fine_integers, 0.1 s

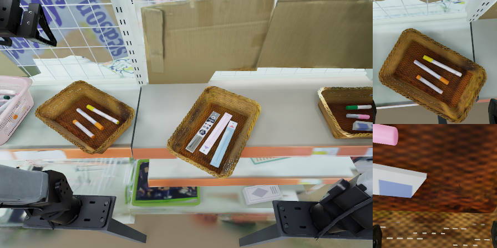R 241 -608 48, 4 -1 -100, 11 -99 2, 98. L 276 350 310, 44 -2 -90, -3 -100 1, 98. Camera -88 1 533, 57 4 -82, 3 -100 -2
24148,-60786,4796,31190,1765,684,9797,27585,35042,30958,30470,-446,7123,9820

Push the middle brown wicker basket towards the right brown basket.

24380,-56014,5614,31454,926,2101,9819,27588,35041,30964,30468,-446,7128,9820
